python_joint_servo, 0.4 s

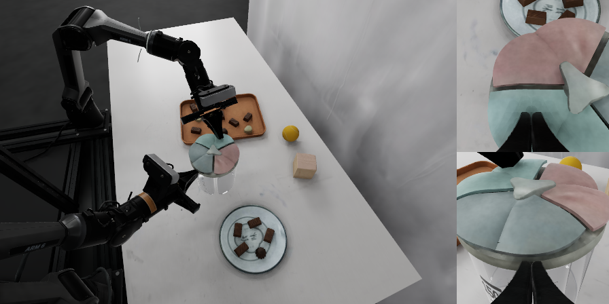R joints 31 82 -17 3 -39 1, 292 -109 137, 79 49 -37, 52 -85 0, 0. L joints -16 113 -92 -49 54 77, 391 -22 166, 13 -70 -70, -98 -21 2, 0. Camera 282 -425 681, 18 54 -82, 95 -32 0
right.servo_j([0.535, 1.430, -0.292, 0.049, -0.676, 0.013])
right.gripper.move(0.000)
left.servo_j([-0.276, 1.979, -1.599, -0.852, 0.935, 1.346])
left.gripper.move(0.000)

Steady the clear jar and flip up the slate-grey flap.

right.servo_j([0.541, 1.429, -0.316, 0.062, -0.662, 0.006])
left.servo_j([-0.274, 1.986, -1.567, -0.857, 0.902, 1.368])
